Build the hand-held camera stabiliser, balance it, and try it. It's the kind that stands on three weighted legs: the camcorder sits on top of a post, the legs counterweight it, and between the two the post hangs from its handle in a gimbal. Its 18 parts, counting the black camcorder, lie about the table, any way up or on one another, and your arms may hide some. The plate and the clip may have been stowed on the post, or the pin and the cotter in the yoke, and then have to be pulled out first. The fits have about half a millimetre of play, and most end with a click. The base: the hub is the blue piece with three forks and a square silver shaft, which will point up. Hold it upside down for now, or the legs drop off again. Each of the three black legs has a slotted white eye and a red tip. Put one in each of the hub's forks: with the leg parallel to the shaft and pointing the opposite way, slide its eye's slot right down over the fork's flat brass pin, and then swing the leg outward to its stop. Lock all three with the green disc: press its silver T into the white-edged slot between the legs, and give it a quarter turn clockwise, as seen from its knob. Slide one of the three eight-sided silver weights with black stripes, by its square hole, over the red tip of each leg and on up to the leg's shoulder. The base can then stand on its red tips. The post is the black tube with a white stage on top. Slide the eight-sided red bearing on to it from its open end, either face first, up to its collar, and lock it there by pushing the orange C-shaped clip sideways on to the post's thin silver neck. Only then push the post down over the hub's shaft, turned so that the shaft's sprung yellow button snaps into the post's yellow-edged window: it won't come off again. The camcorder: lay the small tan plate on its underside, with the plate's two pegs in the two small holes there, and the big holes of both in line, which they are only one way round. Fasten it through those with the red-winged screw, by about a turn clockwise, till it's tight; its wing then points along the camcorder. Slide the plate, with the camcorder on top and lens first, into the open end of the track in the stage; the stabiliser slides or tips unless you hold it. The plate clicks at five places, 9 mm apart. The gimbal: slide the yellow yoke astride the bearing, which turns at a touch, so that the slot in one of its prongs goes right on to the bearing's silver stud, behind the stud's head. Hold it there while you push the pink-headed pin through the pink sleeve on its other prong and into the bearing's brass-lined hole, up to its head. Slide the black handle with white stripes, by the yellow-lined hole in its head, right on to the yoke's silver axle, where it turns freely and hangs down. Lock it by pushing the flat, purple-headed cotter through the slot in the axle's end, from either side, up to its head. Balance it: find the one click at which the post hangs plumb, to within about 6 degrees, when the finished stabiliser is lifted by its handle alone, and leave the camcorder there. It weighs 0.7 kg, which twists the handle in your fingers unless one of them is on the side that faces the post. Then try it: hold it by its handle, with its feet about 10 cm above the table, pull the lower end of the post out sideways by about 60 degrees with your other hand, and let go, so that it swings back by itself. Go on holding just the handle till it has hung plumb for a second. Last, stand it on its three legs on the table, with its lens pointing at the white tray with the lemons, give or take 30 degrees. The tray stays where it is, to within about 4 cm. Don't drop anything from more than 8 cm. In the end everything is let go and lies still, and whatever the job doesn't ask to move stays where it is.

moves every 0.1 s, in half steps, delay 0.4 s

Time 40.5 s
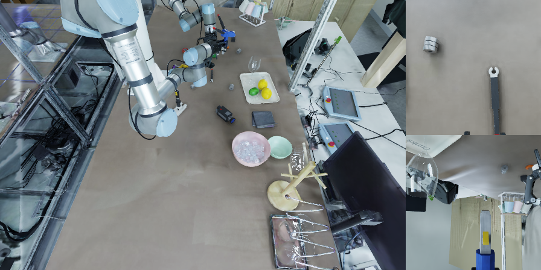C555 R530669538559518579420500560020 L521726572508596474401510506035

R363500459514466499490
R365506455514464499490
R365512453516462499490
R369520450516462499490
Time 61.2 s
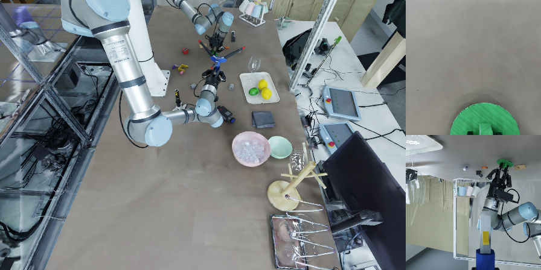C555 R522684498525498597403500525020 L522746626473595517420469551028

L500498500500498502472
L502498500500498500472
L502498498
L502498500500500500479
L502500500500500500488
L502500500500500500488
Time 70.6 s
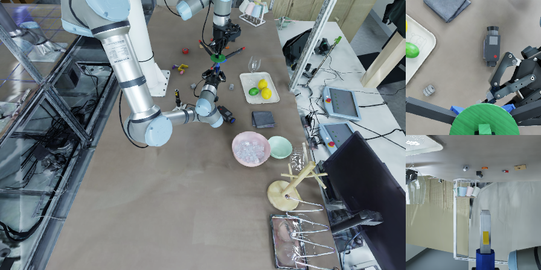C555 R522684498525498597403500525020 L523667497499600501420499441013

L498500500502604500490
L498500500500596502490
L498500500500586502490
L498500500500562502490
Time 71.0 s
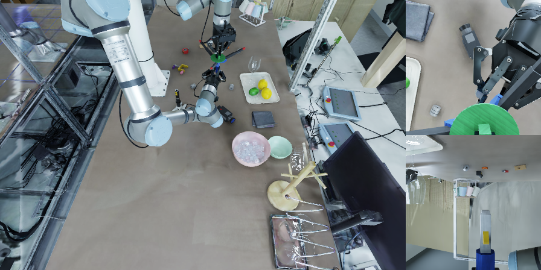C555 R522684498525498597403500525020 L523667497499600502402499482013

L498500500500540500490
L498500500500522500490
L498500500500512500490
hold
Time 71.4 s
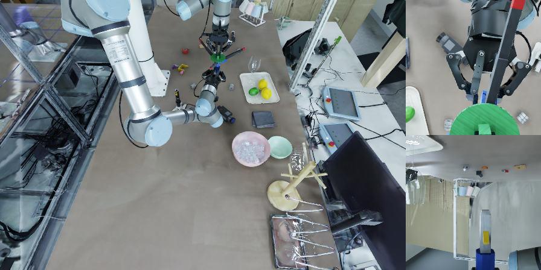C555 R522684498525498597403500525020 L523667497499600502402499520013

hold
hold
hold
L498500500500500500520
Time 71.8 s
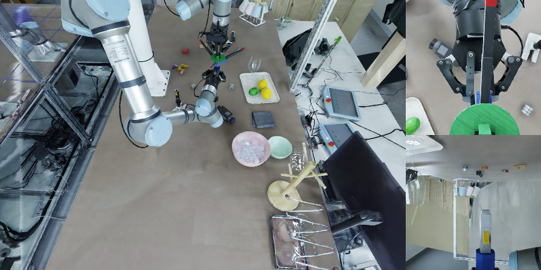C555 R522684498525498597403500525020 L523667497500600502404499529013

L498500500500500500520
L498500500500500500520
L498500500500500500520
L498500500500500500518
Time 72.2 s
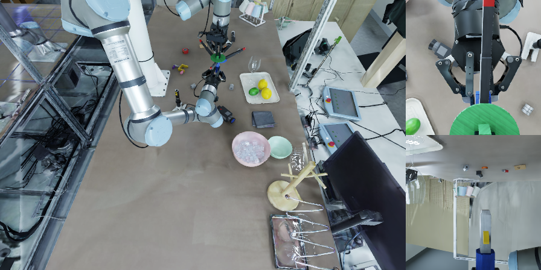C555 R522684498525498597403500525020 L523667497500600502405499530013

hold
hold
hold
hold
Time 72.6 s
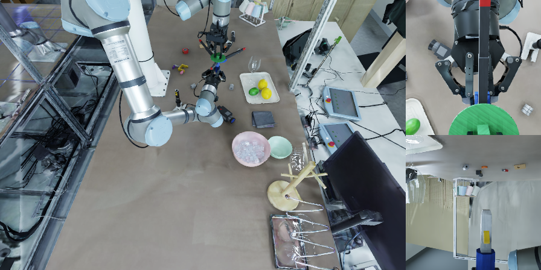C555 R522684499525497597403500525020 L522667497500600502405499530033

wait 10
L500478500
L502456498
L502430502500500500514
L506406504500500500514
L511412521500500500514
L517424539500498500514
L522452559500498500508
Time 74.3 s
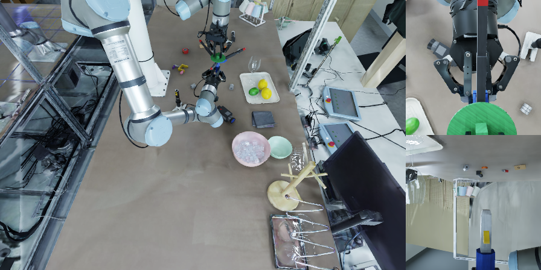C555 R522684498525498597403500525020 L522665497499600503405499530032

L527476574
L534518592500496500500
L539554604
L543588613498496498500
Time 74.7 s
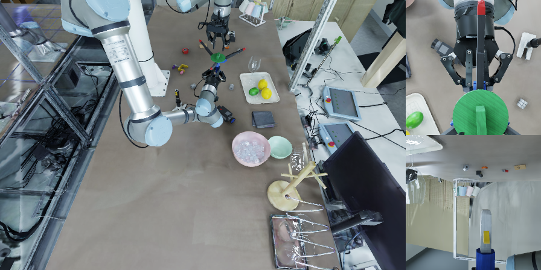C555 R522684498525498597403500525020 L523655500499600503404498530046

L548614617498494498500
L550634617498494498500
L552646617498494498500
L555654613498494500500
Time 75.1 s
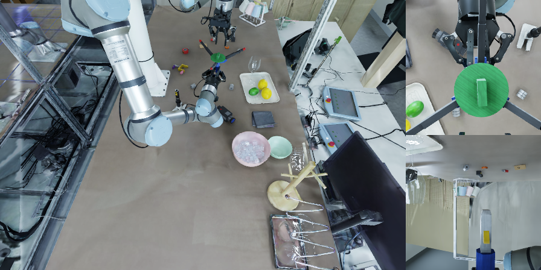C555 R522684498525498597403500525020 L527658511499600503404498528046

L557658607498492500500
L562664596498492500500
L564668586498492500500
L568676568498490498500
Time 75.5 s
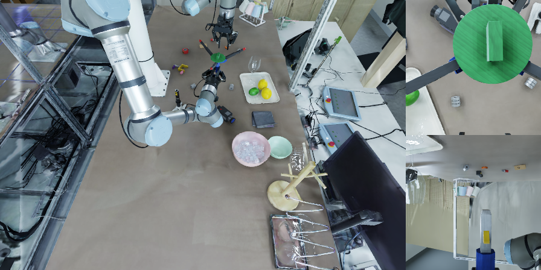C555 R522684498525498597403500525020 L533674525499600502403499526046

L569682552498490498500
L570682526498490498500
L569684506500490498500
L557666484500492500500
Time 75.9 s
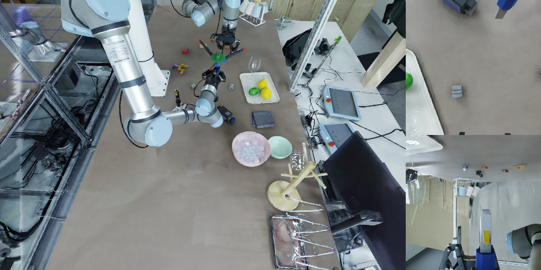C555 R522684498525498597403500525020 L540694536499600501403499523046

L550648471500492500500
L534602470
L522564475
L513534483
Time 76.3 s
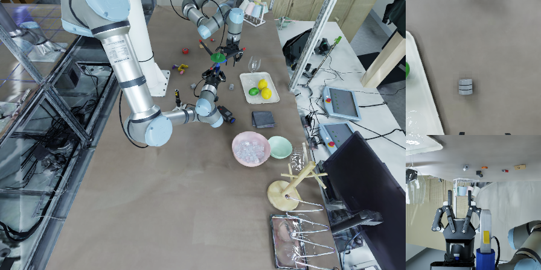C555 R522684498525498597403500525020 L548716539500600500402500519046

L507516490
L504506494
L502502496
hold
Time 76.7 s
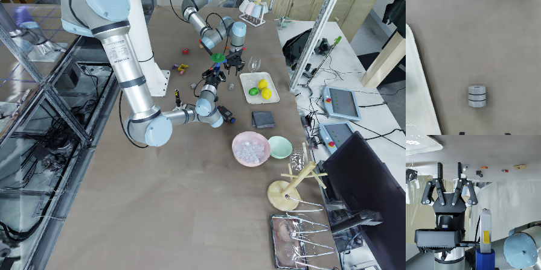C555 R522684498525498597403500525020 L552728536500600500401500517046

hold
hold
hold
hold
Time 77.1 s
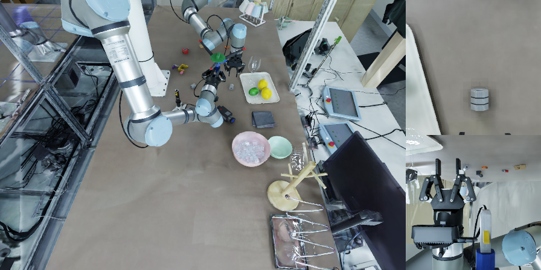C555 R522684498525498597403500525020 L552729535500600500401500517046

L499526490
L499552478
L498574470
L496588464
L496586472
L497580480
L497572488
L500568494
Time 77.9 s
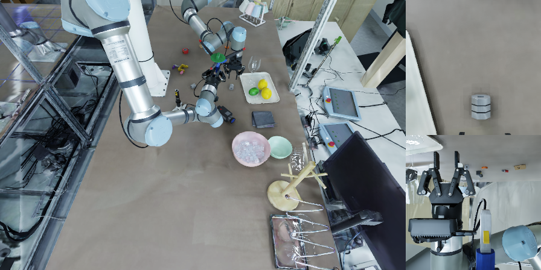C555 R522684498525498597403500525020 L552735532500600500401500517046

L500550498
L500534498
L500518500
L500510500
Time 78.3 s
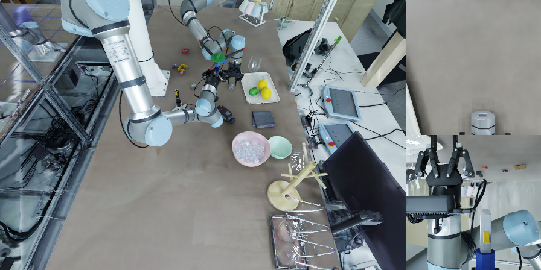C555 R522684498525498597403500525020 L552744530500600500401500517046

L500504500
hold
hold
hold
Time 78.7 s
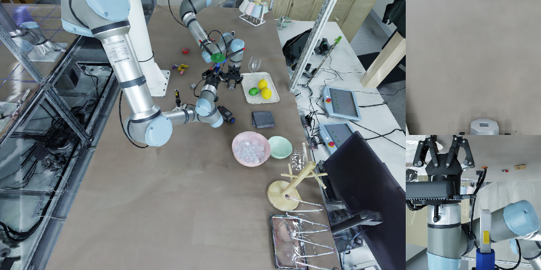C555 R522684498525498597403500525020 L552749530500600500401500517046

hold
L500500500500500500460
L500500500500500500460
L500500500500500500460
hold
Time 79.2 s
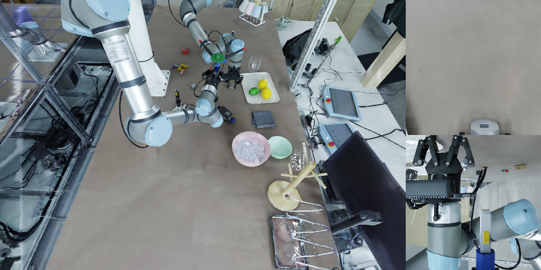C555 R522684498525498597403500525020 L552749530500600500401500517046

L500500500500500500462
L500500500500500500471
L500500500500500500471
L500500500500500500471
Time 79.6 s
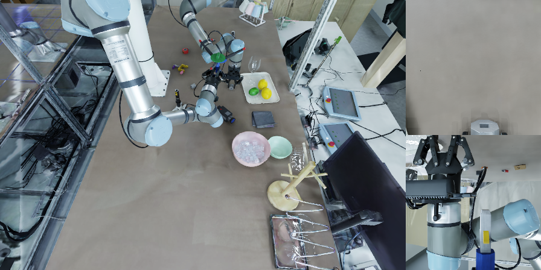C555 R522684498525498597403500525020 L552749530500600500401500517029

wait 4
L500474500
L500450500
L507412514502510496490
L514386533502518494490
L527358552503534488490
L536340566505548484490
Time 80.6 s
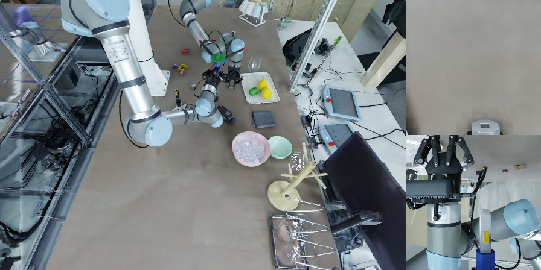C555 R522684498525498597403500525020 L552748529500600500401500517029

L544322565509562479490
L548310561510572475490
L551302539514578473490
L549296521516582473490
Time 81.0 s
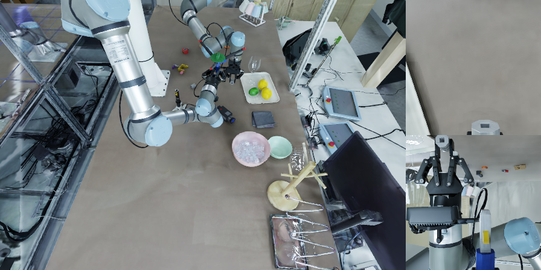C555 R522684498525498597403500525020 L554733532503600500404503526029

L548296493520580473490
L546294467522580475490
L544298437524576474490
L541302419525574476490
